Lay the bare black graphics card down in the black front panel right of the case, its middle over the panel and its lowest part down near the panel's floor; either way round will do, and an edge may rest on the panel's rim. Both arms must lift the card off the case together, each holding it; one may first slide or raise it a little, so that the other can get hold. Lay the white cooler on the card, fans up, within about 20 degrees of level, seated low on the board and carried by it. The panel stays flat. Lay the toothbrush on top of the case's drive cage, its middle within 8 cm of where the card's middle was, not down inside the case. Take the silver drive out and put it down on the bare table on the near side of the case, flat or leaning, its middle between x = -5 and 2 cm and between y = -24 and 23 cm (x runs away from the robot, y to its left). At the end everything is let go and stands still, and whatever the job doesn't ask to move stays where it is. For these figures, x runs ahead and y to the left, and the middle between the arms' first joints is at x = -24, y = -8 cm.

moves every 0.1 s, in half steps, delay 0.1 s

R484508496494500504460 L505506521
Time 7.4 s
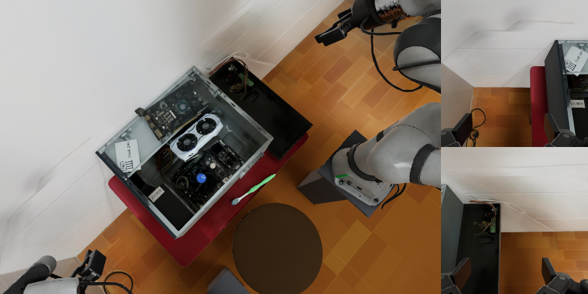C575 R565657371467588534571500570090e657613252 L420656227466587534570500571090e536613131

R466516492489500508460 L510514541498502499500
R445526485480498512460 L516522569
R426532482476498517460 L523528592497502496500
R416536484473500518477 L526532603
R413536485472500519483 L524532607498502495500
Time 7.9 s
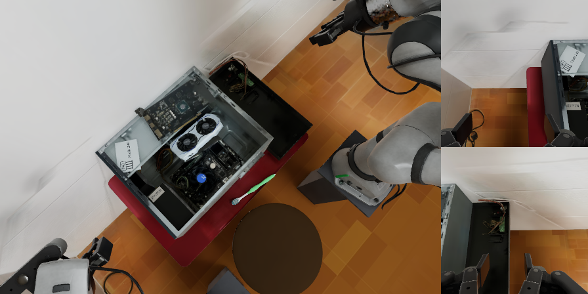C575 R559660368463589526570508571041e657610255 L422659235466588534571501570090e533610132

R413536485472500519500 L522530606498502495500
R413532485470502519500 L521526605498502495500
R414530483470502519500 L521522605498502495500
R414528483470502519500 L522520608498502495500
R415526486472502519500 L522520608496502494500
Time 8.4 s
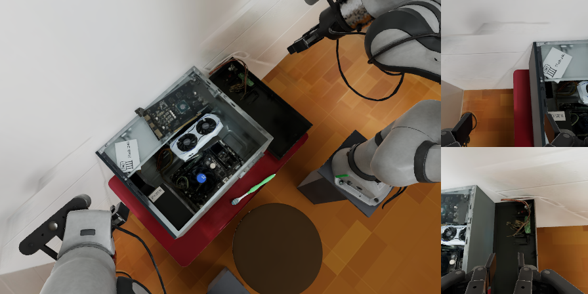C575 R545669364453588511567527569032e655602268 L426665252468589532573502568090e525601140

R414524488472502519500 L523522608497502492500
R413524489472500519500 L522522610499502493500
R415524490472498519500 L522522610499502493500
R415526490473498518500 L522524610499502493500
R414526492473498518500 L522524610499502493500
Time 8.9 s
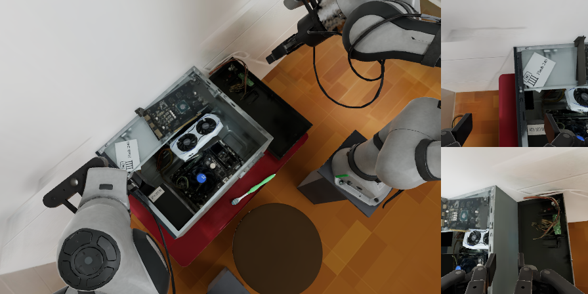C575 R531675360444583496564546562032e652596281 L431671269470590531575502566090e516593151

R414526492476498517500 L522524610499502493500
R413528494476498517500 L524524611498502495500
R415528495476498517500 L524524611498502495500
R415528495476498517500 L522524610
R416530498478498518500 L517524607497500496500
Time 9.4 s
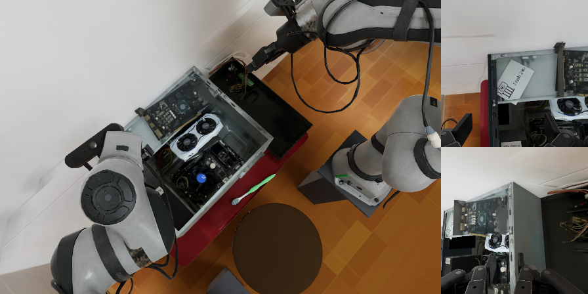C575 R517681356436574481557563552032e643591296 L436676287474592530576501565090e507588165

R416530498478498518500 L513526607496500498500
R418532498478498518500 L509526606496502498500
R425532498481498515500 L507532605
R432528497482498513500 L505538601496502498500
R440524499485498512500 L505540592
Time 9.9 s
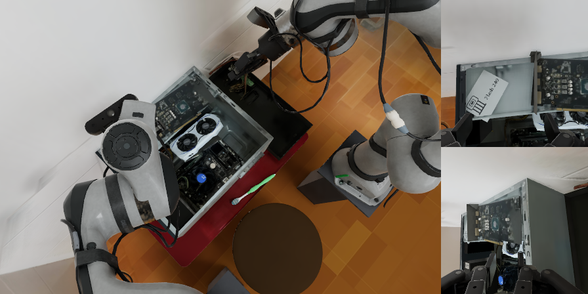C575 R504689353429563470550576542032e630588307 L441682304476593529578500563090e498587179

R447518498485498512500 L502544580496500498500
R455514500487498512500 L499542564
R462512501490498511500 L496536552498500499500
R471504503494498508500 L493520535
R474502502495500506500 L493514528
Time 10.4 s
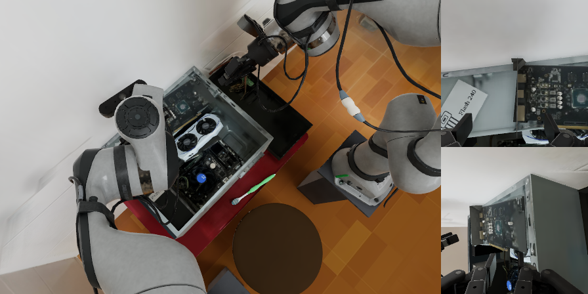C575 R498694352426557464546582536032e618587310 L443691315479594527579500562090e489588190

R474498502495500509500 L493510523
R475498501495500509500 L496510521
R479498501496500507500 L497510519
R481500502496500507500 L497510519
R479500503496500507500 L494510520
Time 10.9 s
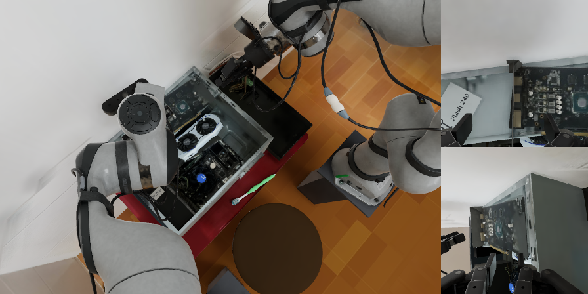C575 R495695351425555463545583533032e613587310 L443695317479594526579501562090e486589194

R479498503496498507500 L494508520502500501500
R480498503496498507500 L494508520
R480498503496500507500 L497508519
R482498504496500507500 L496504516
R485496503499500506500 L495500513
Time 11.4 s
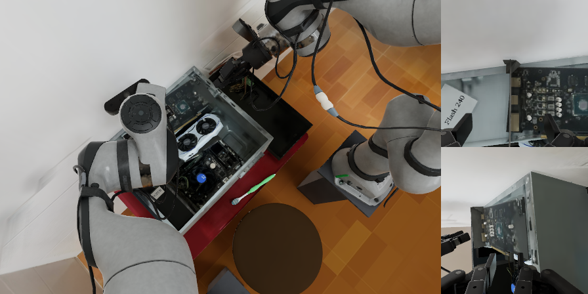C575 R494697351425553461543585531032e610588311 L444697318479594527579500561090e485590195

R487494504 L495496513
R487490503 L495494513
R487488503 L495494513
R487490503 L495494511
R489490503 L495496511
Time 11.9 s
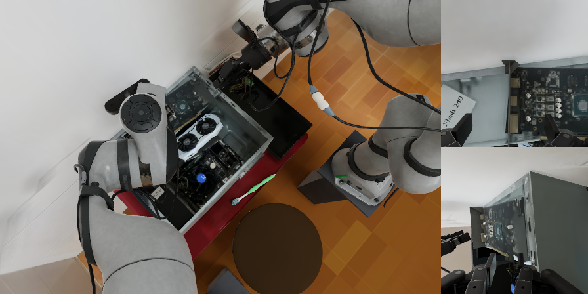C575 R493697351425553461543585531032e609588311 L444698319479594527579500561090e485590196

R489490503 L495496509
R489490503 L496498507
R489490503 L496498507
R489490503 L496498507
R490492502 L495498506
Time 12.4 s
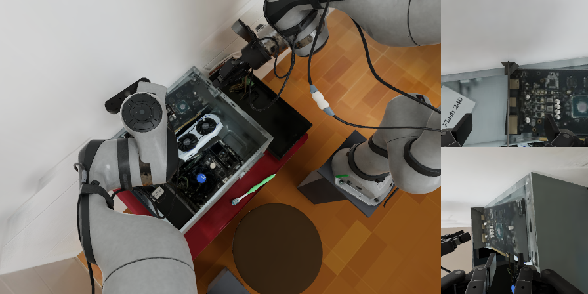C575 R493697351424552461542585531032e609588311 L444697319479594527579500561090e485590196

R493496501 L495498506
R497498501 L495498506
L495498506
L495496506
L496498507
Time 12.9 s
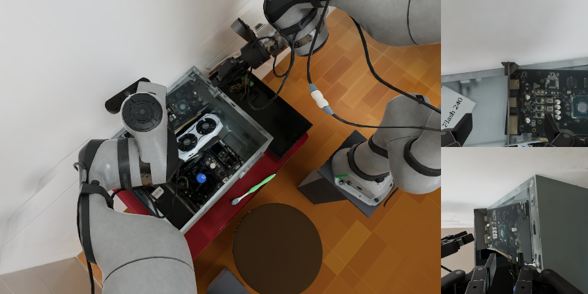C575 R492696351423551461541586531032e608588311 L443697320479594527579500561090e484590196

L498498504
hold
hold
hold
L495512504500500500460
L491524509500500500460
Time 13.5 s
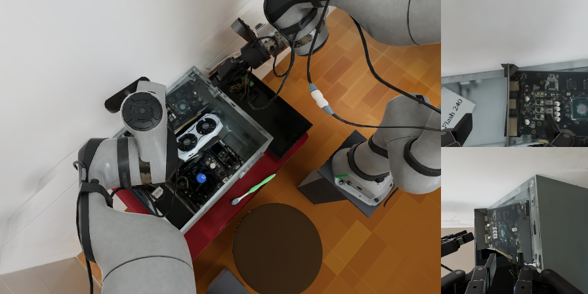C575 R492696351423551461541586531032e608588311 L443697320478594527579500561090e484590197

L489534512500500500460
R498500499 L488542514500500500460
L492532512501500498460
L495520509501500498460
L495506504500500500464
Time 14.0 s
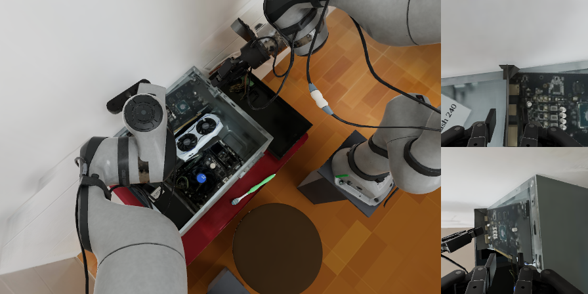C575 R492696351423551461541586531032e608588311 L442703322479594527579500561029e481591200

L495498502500500500480
L496494500499500502491
L496496498
L496496498
L496496498
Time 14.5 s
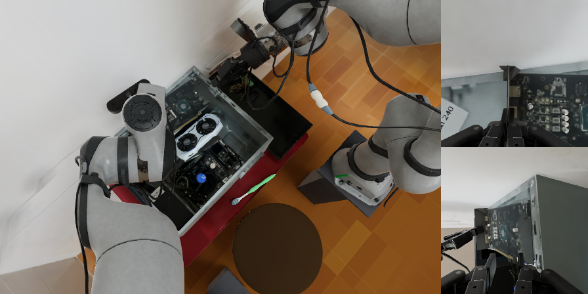C575 R492696351423551461541586531032e608588311 L442704322479594527579500561003e480592200

L496496498502500496498
L495496497505500494498
L493496496512500486498
L494496495516500477498
L493496492520502474498
L490494488523502476498
R495504497 L490496488519502485498
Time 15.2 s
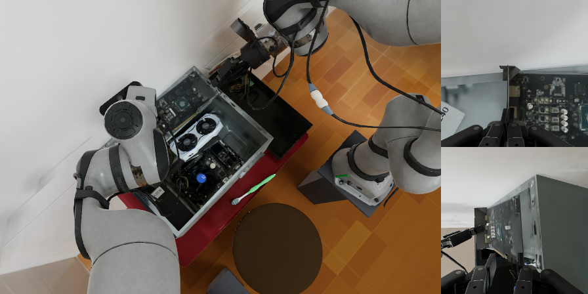C575 R492696351423551461541586531032e608588311 L442704323490594533577487562003e480592200

R488508494 L490496488513502493498
R479516489 L492494489507500499498
R475520487 L492494489
R477520488 L492494489
R479520489 L492494489
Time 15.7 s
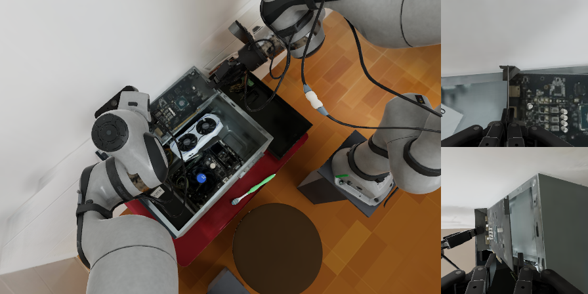C575 R490697350423550461540586531032e606588311 L441704322495593538577480560003e480591199

R480516490 L492494489
R482512491 L492494489
R484510492 L492494489
R484510492 L493494492
R486508493 L496492494
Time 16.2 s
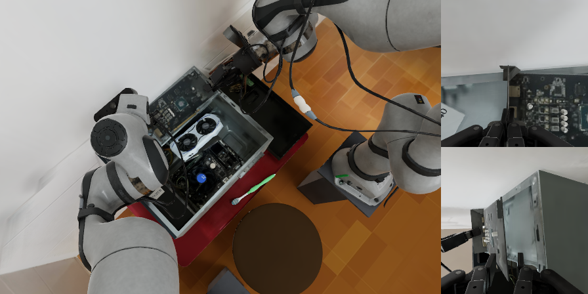C575 R486700349423551461541586531032e601589310 L441704322495592539577479560003e480591198

R488508492 L501492498
R492506494 L504492502
R496504495 L505492503
R497502496 L505492503
R497500496 L505492503
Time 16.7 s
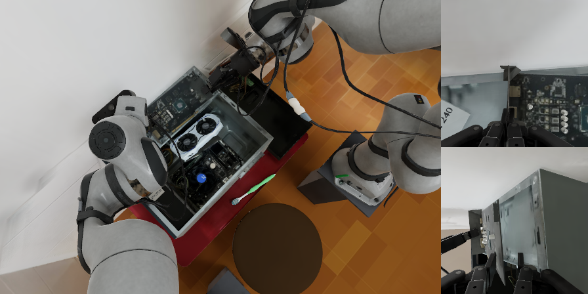C575 R485701348423551461541586531032e599589310 L440704321494592539577479560003e480591198

R497500496 L505492503
L505492503
L505492503
L505492503
L505494503
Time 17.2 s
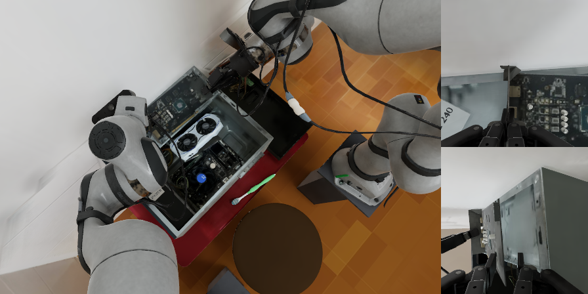C575 R484701347423551461541586531032e599589310 L440704321494592539577479560003e480591198

L505496503
L505498503
L505500503
L505502503
L505502503
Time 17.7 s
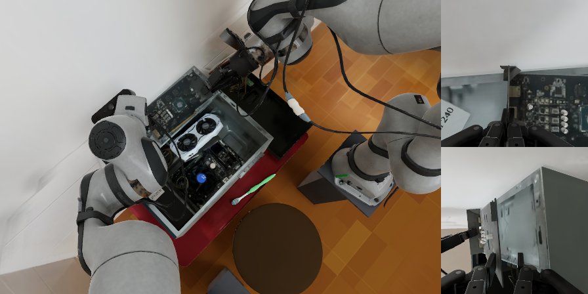C575 R484701347423551461541586531032e599589310 L440703321494592540577479560003e481591197

L505502503
L505502503
L505502503
L505502503
L504502502
hold
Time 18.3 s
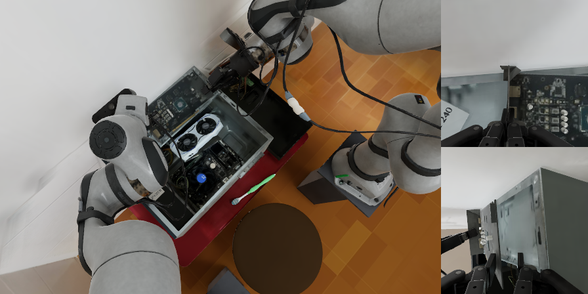C575 R484701348423551461541586531032e599589310 L440703321494592540577479560003e481591197

hold
hold
hold
R500498500500500500468
R500498500500500500468
R500498500500500500470
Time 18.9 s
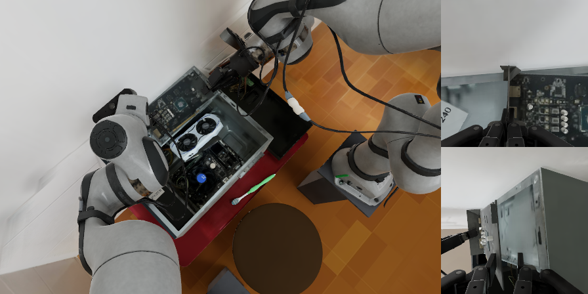C575 R484700347423551461541586531022e599589310 L441703321494592540577479560003e481591197

R505504503501502498487 L496500503
R508508502499502497489 L498500504
R508508502499502497489 L498500504
R508508502499502497489 L498500504
R508508502 L498500504
R508508502 L498500504
R508508502 L498500504
R508508502 L498500504
R508508502 L496500503
R505508503 L496498503
R505506503 L496496503
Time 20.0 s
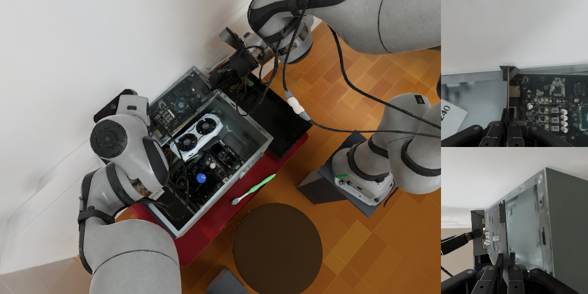C575 R484700347423550460540586531011e599589310 L441703321495592539577479560003e481591198

R504506502 L494496504
R504492500 L495482502
R507480499 L496470500
R511456497 L499446497
R513434493 L504424493
R533422497 L521412497
R551418501502502496490 L539406502502500501498
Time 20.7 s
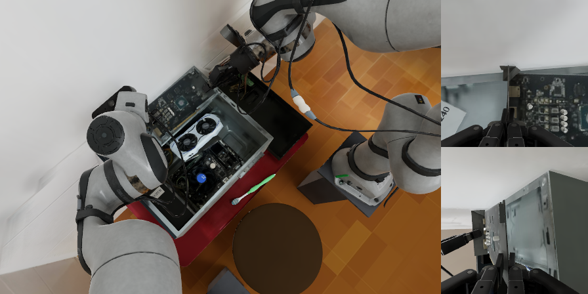C575 R484696348423550460540586530011e603589310 L441700322496592539577478560003e482590197

R575436511 L562424516501502503498
R593456520501504498490 L580446527501504503498
R581478517 L567466523
R584492520502506496490 L569480528
R585500523500506496490 L569486533498502504498
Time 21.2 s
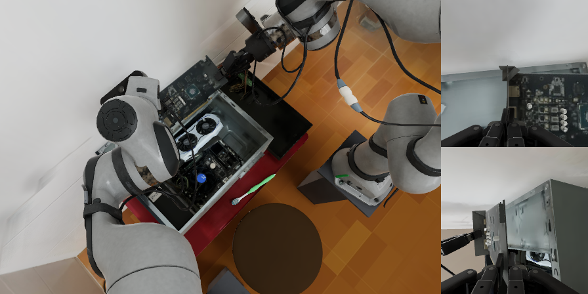C575 R495686352422549462540587530011e619587310 L452690326497591540579477558003e486589194

R570502522501504494490 L554488530
R578502528500504496490 L561490538499502502498
R582502533500506496490 L567490545499504502498
R573502528500504496490 L556492540
R579502534500506496490 L562490545
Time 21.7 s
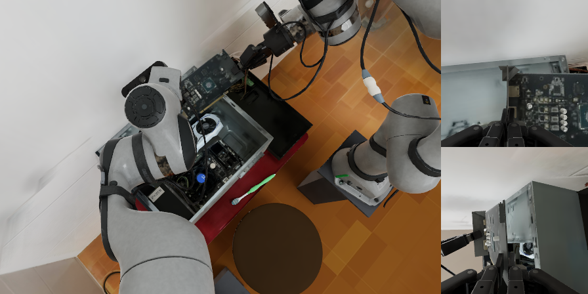C575 R508686357421549464540587529011e628588308 L464690332497592540580478556003e486590197

R585500536500506496490 L568490548499504502498
R572500530500504496490 L555490542
R578500531500504496490 L560490544
R577500530500504496490 L559490543499502502498
R568500526500504496490 L552490540
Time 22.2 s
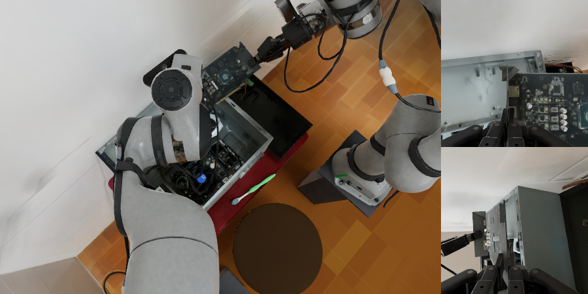C575 R520686363420549466541587528011e634589306 L476690339499592540581478554003e485592202

R564500524500504496490 L546490537501502503498
R557500520500504496490 L539490533
R550500516 L533490528501502503498
R545500514 L528490525
R539500511 L522490523
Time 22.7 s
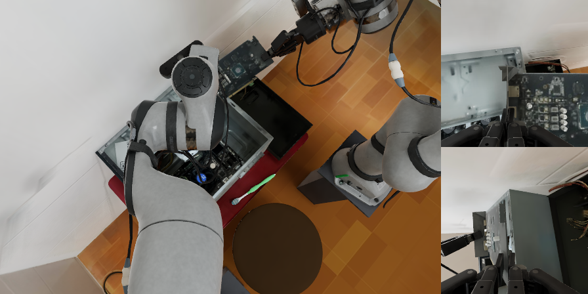C575 R529686368419549467542587527011e638589304 L485690345500592540582477553003e484593206

R534500508 L519490521
R528500507 L512488515
R526500506500502496490 L511488514
R526500506 L511488514
R524500506 L509488513
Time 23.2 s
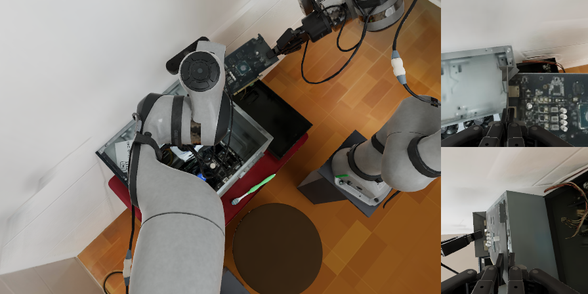C575 R533686370419549468542587526011e639590304 L488690347500592539582477552003e484594208

R524500506 L509488513
R524500506 L509488513500500504498
R521500504 L505488512
R517498502 L503488511
R515498501 L501490507
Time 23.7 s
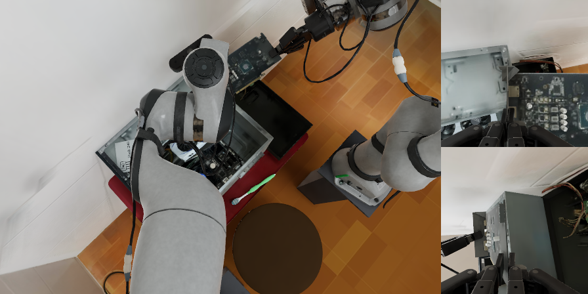C575 R535686371419549468542587526011e640590304 L490690348500592539583478551003e484595209

R513500500 L501490507
R513500500 L499490506
R513500500 L499490506
R513500500 L499490506
R513500500 L499490506
R512500499 L497488505
R507500499 L495488506
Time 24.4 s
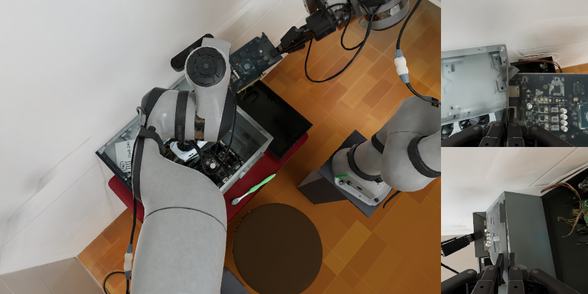C575 R536686371419549468543587525011e640590303 L491690348500592539583478552003e484595210

R504502497 L491490504
R500506496 L487494503
R500508496 L487496503
R500508496 L486496502
R500508496 L486496502
R500508496 L486496502
R500508496 L486496502
R500508496 L486496502
R500508496 L486496502
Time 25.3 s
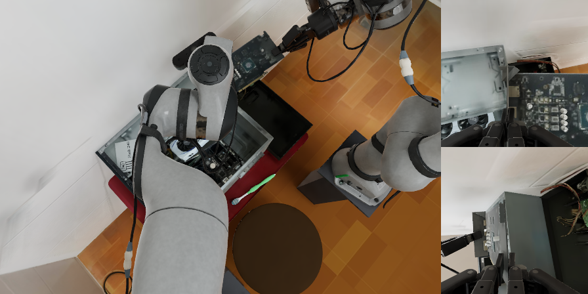C575 R537685371419550469543587526011e642590303 L492689349500592539583478552003e484595210

R500506496 L487496503
R500506496 L488496501
R500504496 L490496502
R502504496 L490498502
R502504496 L490498502
R502504496501500498531 L490498502
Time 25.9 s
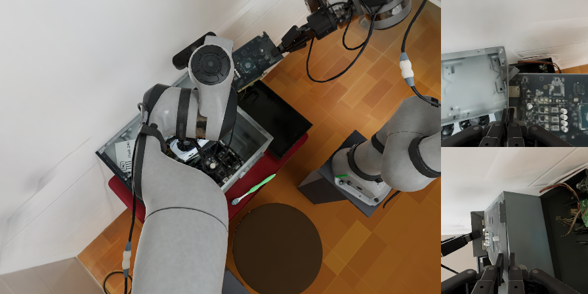C575 R537685371420550469544586526011e642590303 L491689349499592539583479551003e484595210

R502504496501500498531 L490498502
R502504496500500500531 L490498502
R496496495500500504520
R493490496499500506506 L506506496
R490486497499500506500 L514510494
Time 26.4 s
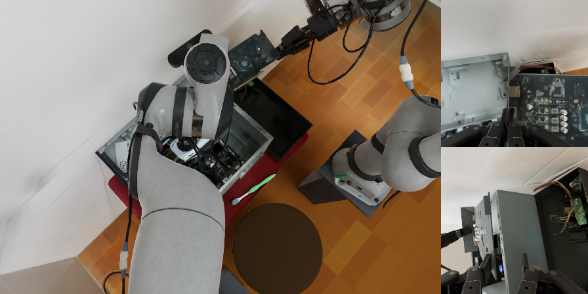C575 R538688371421553469546584527042e642591303 L488687350498592540583479552003e483595210

R492484498499500506500 L514508494
R492484498499500506500 L514508494
R492484498499500506500 L514508494
R490484497499500506500 L514508494
R490484497499500506500 L514508494
R490484497499500506500 L514508494
R499480502499500506500 L514508494
R507474504499500506500 L514508494
R522466509499500506500 L512506495
R535454515499500506500 L508506497
R543446522506498501500 L502504496
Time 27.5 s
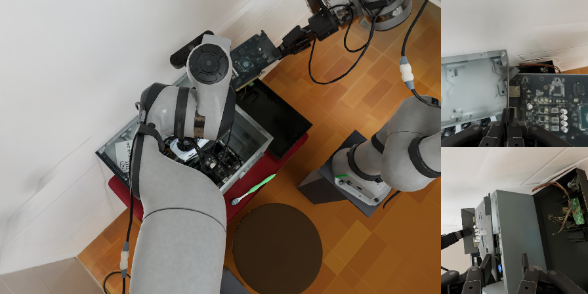C575 R539688372422554469547584527042e643591302 L490688349498592540583479552003e484595210

R546438528513498497500 L497504496
R536438527518496491500 L504510500500508500498
R525438522522496489500 L512514504499516502498
R514446516522494487500 L524526510500530504498
R510456516524496483500 L535536515499544506498
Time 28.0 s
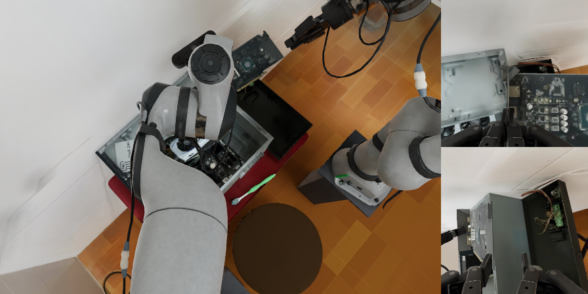C575 R548683377427563474553576536042e646592297 L491688349499592539584480550003e483595210

R507462517524496483500 L543544522499552506498
R507466517524496483500 L544546529501556507498
R507468517524496483500 L543544535501558507498
R507468517525496481500 L542540537501558507498
R508470515525496481500 L541540539501558507498
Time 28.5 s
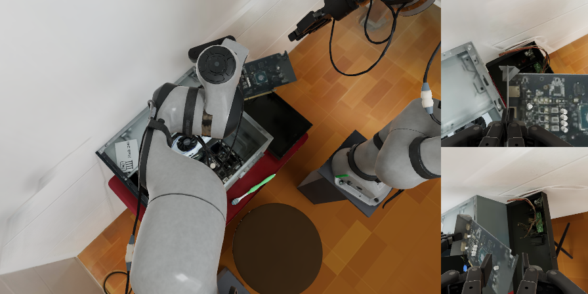C575 R551680382437576485562561550042e647592291 L500695351505593537596485523003e482598214

R508470515525496481500 L539540538500558509498
R509470513523496481500 L537540537500558509498
R511472514522496482500 L538542535499558511498
R511474514522496482500 L539542533499558511498
R511476514523496481500 L540544532499558511498
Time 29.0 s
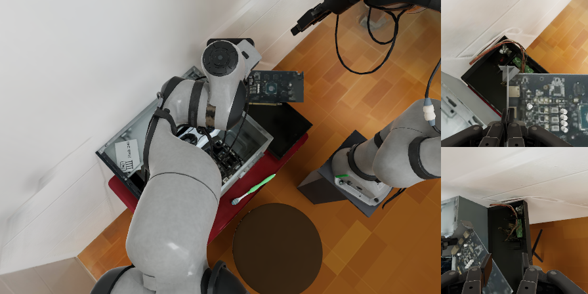C575 R553677386449586498568541561042e646592286 L508701355513593534599490490003e478604222

R512476513523496481500 L543548531499558511498
R511478510523496481500 L544552532497558510498
R512480508522496480500 L548568529497560510498
R512484506521496481500 L550580530497560510498
R512488504517498484500 L550598530495558509498
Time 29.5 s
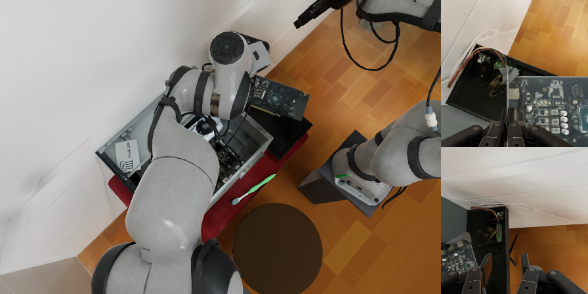C575 R556674391461591513571520568042e643592282 L515706359517594529591497458003e476610229

R511490501514498487500 L548606529495556509498
R509496496507498490500 L536584527496544507498
R508498493504498493500 L524586523499534506498
R508498493504500493500 L513590518499528506498
R506498492503500495500 L507588513501524507498
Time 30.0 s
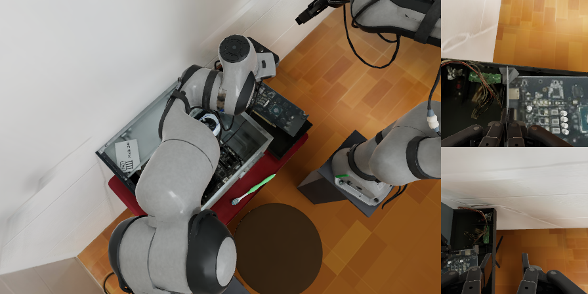C575 R557672393468592522571508570042e642592279 L522721362521595523577498436003e475622239

R506498492503500495500 L504592509501518507498
R505498489503500495500 L503588508502512505498
R505500489 L503574508503510504498
R505500489502500496500 L502566510503510504498
R505500489 L500556509503510504498
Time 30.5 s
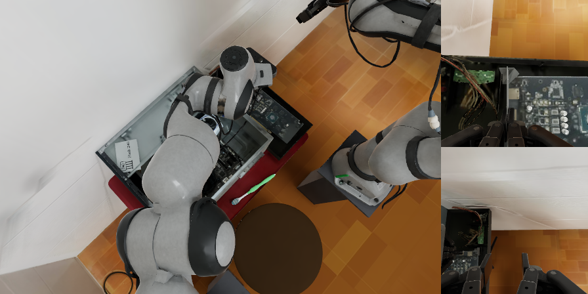C575 R557671394471592525571503571042e641592278 L523734362521595521574498432003e475628243

R505500489500500496500 L500548509503508504498
R505500489 L501544507503508504498
R505500489 L501542507503508504498
R505500489499500497500 L502540505504508506498
R505502489 L502538505504508506498
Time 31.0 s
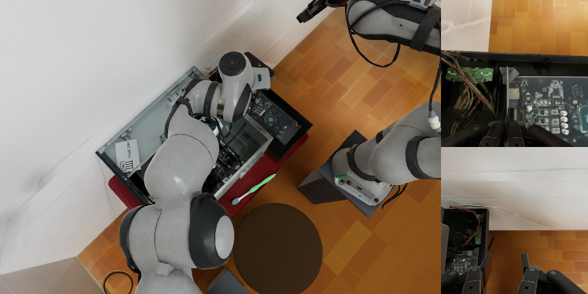C575 R558671394473592527571501571042e641592278 L523740362522595520573498432003e475632245

R505502489 L502538505503508504498
R505502487 L502532505503508504498
R505502487 L502530505503508504498
R505502487 L502530505503508504498
R505502487 L502526505503508504498
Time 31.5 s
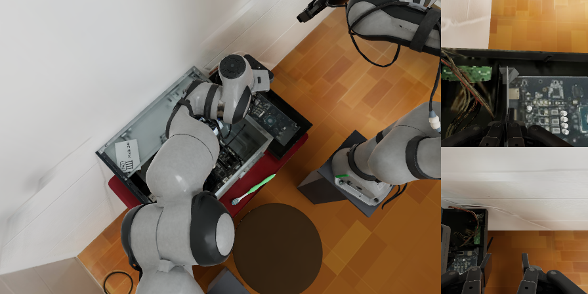C575 R558671395473592527570500571042e641592278 L523743362522595521573498432003e475633245

R505502487 L502524505502508505498
R504502488 L502522505502508505498
R504500488 L502520505502508505498
R501500489 L503520504502508505498
R500500491 L501520503502508505498
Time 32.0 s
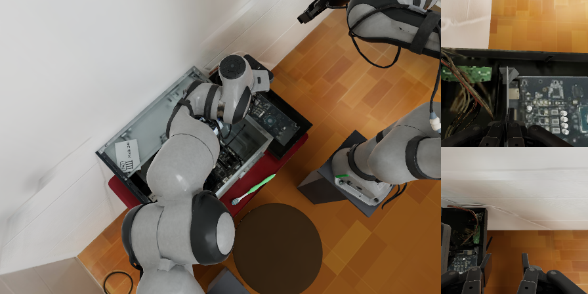C575 R558671394473592528571499571042e641593277 L523744363522595521573498432003e475634246

R499500493 L501520503503508504498
R499500493 L499520502503508504498
R499502493 L500518500503508504498
R499500493 L500518500501506503498
R499500493 L498518499501506503498
R499500493 L498518499501506503498
R499500493 L498518499501506503498
R499500493 L498518499501506503498
R498500495 L498518499501506503498
R497498496 L500516500501506503498
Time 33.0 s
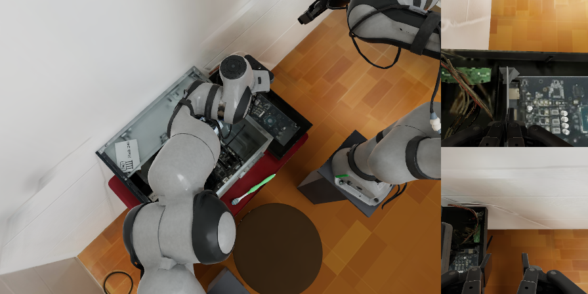C575 R559672393474593527571499571042e641593276 L523744363521595521573499431003e476634246

R496498498 L500512500501506503498
R496498498 L500510500
R496498498 L501510498
R496498498 L501510498
R496498498 L501510498
